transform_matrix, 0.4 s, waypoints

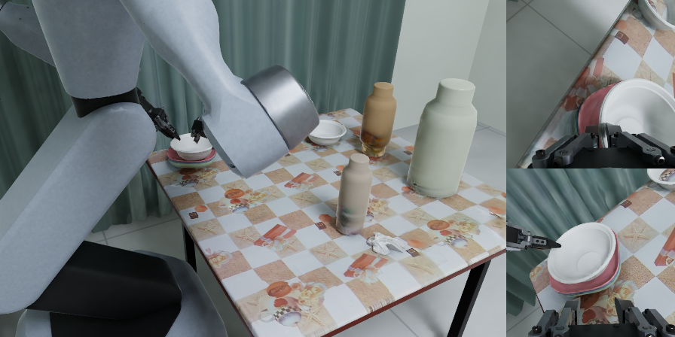R 225 71 126, 9 73 -68, 80 -46 -38, 39. L 211 275 57, 62 -11 -78, 45 -76 47, 9. Camera -108 -840 620, 40 76 -51, 89 -46 0
right matrix: 0.590 0.803 0.088 0.225 0.515 -0.457 0.725 0.071 0.623 -0.383 -0.683 0.126; gripper: 0.039
left matrix: 0.643 0.450 0.619 0.211 0.640 -0.760 -0.112 0.275 0.421 0.468 -0.777 0.057; gripper: 0.009

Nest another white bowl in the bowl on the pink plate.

right matrix: 0.588 0.804 0.088 0.225 0.515 -0.456 0.726 0.071 0.623 -0.382 -0.682 0.126; gripper: 0.040
left matrix: 0.642 0.451 0.620 0.206 0.641 -0.759 -0.111 0.275 0.421 0.469 -0.777 0.068; gripper: 0.024
